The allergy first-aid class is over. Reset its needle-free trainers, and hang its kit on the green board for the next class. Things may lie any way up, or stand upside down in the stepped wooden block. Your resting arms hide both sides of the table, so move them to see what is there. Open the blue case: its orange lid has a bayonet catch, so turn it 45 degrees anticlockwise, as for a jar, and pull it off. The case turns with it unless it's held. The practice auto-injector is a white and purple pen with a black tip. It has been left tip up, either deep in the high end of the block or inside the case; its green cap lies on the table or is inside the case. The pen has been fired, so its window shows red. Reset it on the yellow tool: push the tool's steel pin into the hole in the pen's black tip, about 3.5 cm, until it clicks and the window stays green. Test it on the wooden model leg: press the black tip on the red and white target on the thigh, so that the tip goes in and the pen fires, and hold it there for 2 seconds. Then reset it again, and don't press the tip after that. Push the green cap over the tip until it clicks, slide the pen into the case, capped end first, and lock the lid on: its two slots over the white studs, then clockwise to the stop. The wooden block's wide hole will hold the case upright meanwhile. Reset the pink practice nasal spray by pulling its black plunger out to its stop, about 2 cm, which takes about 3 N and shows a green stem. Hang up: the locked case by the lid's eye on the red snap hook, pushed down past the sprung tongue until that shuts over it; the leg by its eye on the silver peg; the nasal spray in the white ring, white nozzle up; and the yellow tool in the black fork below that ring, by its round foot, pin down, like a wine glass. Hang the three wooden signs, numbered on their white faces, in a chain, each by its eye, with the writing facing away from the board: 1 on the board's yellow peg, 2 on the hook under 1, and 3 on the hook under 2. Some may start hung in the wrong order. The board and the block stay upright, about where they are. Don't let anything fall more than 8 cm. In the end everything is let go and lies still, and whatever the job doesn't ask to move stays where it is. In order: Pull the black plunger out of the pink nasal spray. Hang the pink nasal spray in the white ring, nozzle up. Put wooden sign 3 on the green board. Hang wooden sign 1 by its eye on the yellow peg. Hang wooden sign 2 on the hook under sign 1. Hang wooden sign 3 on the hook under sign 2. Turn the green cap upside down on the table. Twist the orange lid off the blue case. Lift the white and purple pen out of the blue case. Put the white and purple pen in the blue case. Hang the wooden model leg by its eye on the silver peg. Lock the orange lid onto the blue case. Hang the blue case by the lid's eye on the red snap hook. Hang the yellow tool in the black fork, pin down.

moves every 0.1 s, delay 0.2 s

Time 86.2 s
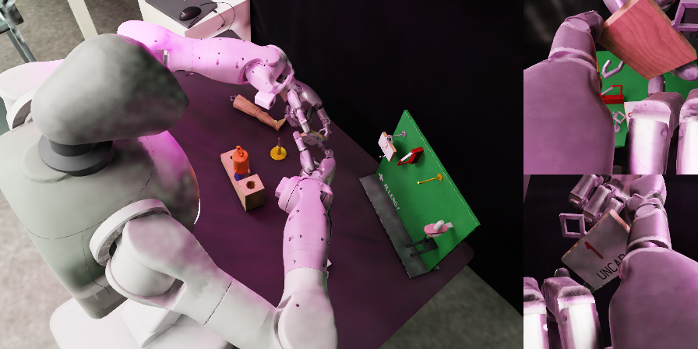C559 R527731413458516589434428482081e514695285 L533726416509518402565573519062e425690452

R499500502501500500460
R500500500501500500460
R500500500500499500460
R500500500500499500460
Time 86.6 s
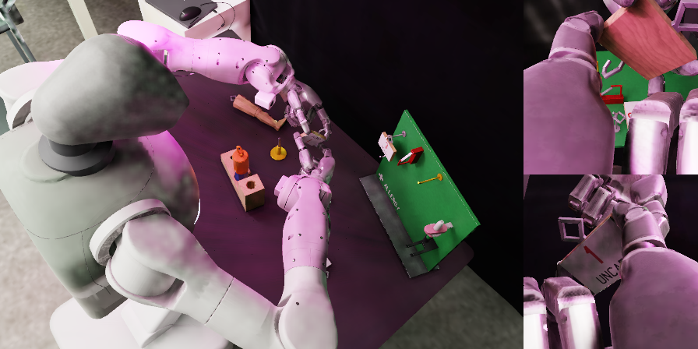C559 R527731414458516589434428482062e514695285 L533726416509518402565573520062e425690452

R499500500500500500460
hold
hold
hold
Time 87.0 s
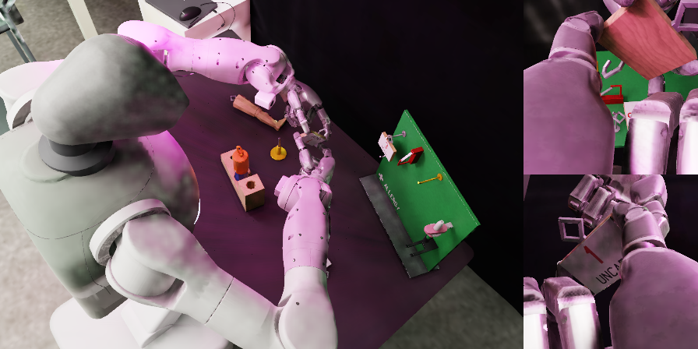C559 R527731414458516589434428482062e514695285 L533726416509518402565573519062e425690452

hold
L500500500500500500526
L500500500500500500526
L500500500500500500521
hold
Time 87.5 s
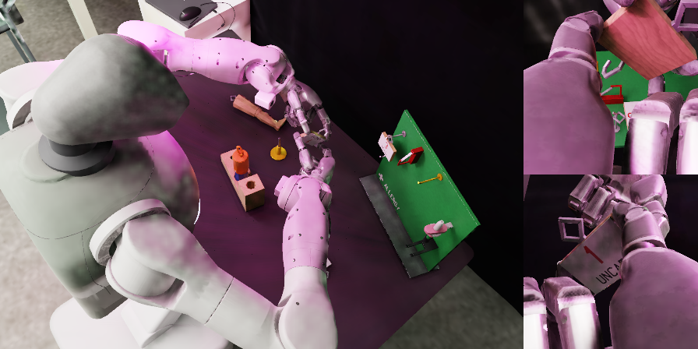C559 R527731414458516589434427481062e514695285 L533726416509518402565573519080e425690452

hold
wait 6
L500498512e500499501
L498494533e500496501
L497493535e500495502
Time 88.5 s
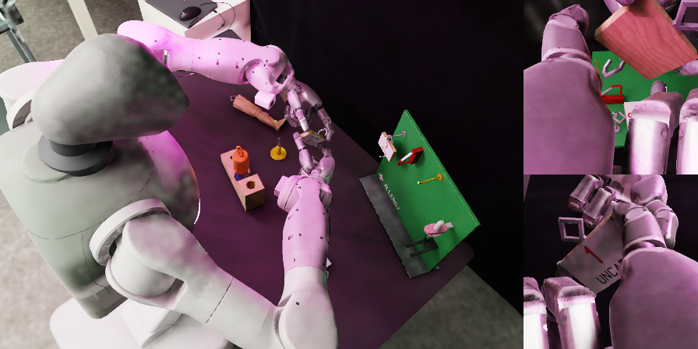C559 R527731414458516589434428481062e514695285 L533726417509518402565573519083e425690452

L498496516e499497501
L500499502
hold
hold
